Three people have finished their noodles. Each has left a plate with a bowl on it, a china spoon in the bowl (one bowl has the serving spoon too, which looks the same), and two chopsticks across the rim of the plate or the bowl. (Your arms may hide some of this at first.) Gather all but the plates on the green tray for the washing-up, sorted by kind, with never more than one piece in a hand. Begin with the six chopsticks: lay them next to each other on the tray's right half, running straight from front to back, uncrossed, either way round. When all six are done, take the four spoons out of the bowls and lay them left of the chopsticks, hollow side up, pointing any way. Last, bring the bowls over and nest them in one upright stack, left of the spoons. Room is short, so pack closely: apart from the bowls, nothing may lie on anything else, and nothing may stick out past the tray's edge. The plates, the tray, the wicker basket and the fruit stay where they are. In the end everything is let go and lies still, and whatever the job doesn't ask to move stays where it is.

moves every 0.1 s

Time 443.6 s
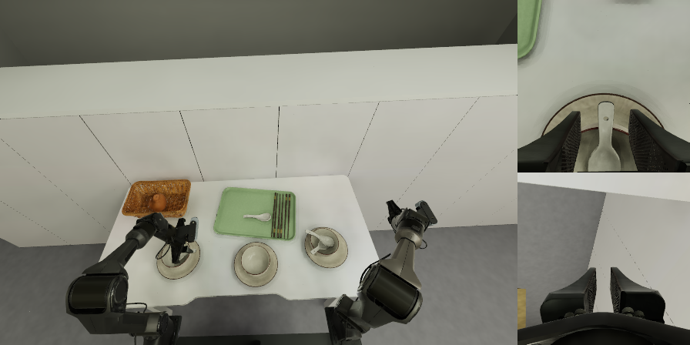C550 R618699347533586538475469592014 L426719338526597504503503400036

L497514498
L497514498
L498513497
L499510497
L499508498
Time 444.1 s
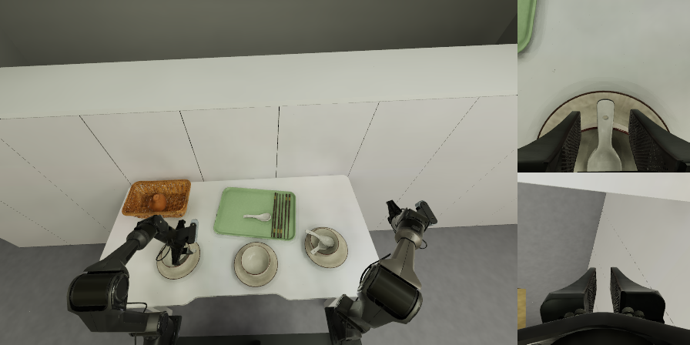C550 R618699347533586538475469592014 L425721338525597504502504400036

L499506498
L499506498
L499506498
L499506498
L500505498
L500503498
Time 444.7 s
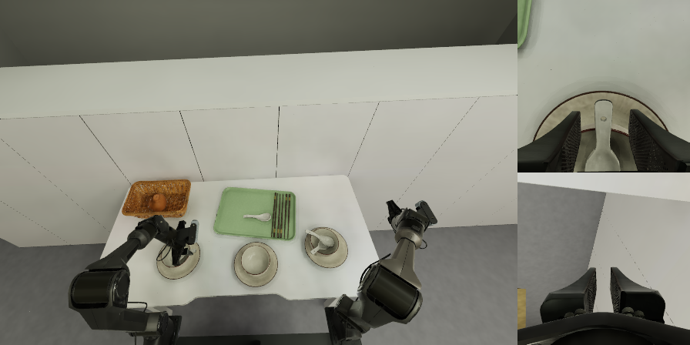C550 R618699347533586538475469592014 L425723338525597503502502400036

hold
hold
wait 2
L500510501500500501500
L499519501
L499521502
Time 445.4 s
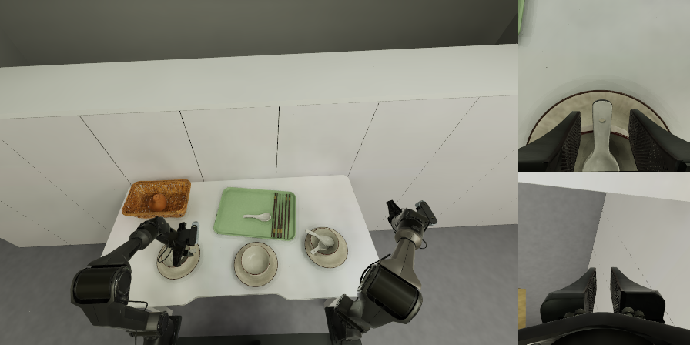C550 R618699347533586538475469592014 L424727338525597502502501400036

L500517502
L500509502
L501503501
hold
hold
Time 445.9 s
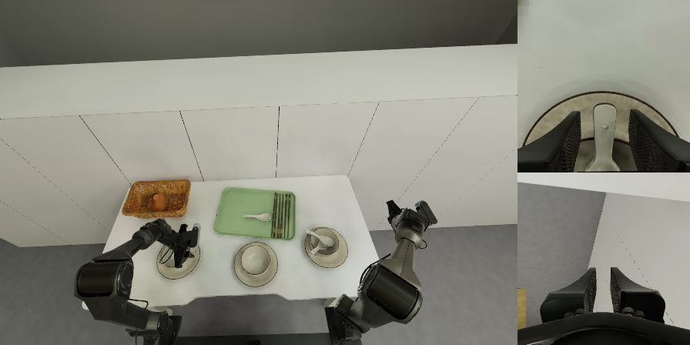C550 R618699347533586538475469592014 L424730338524597503503502400036

hold
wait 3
L500500500501499500465
L500500500501500500464
L500500500501500500479
L500499501501500500486
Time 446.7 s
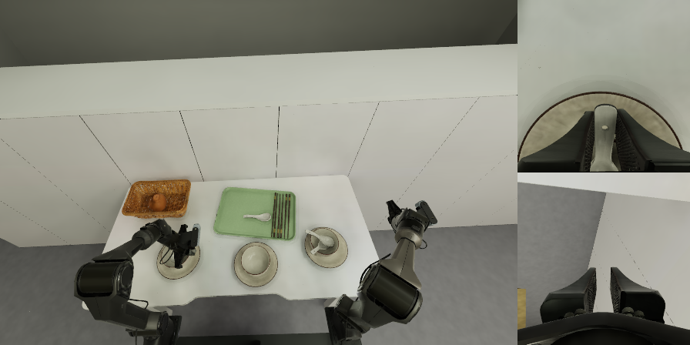C550 R618699347533586538475469592014 L424730338525597503503502400016

L500499501501500500486
L500499501500500500486
L500489501
L500478500
L500465501
L500457500
L502458501500496501490
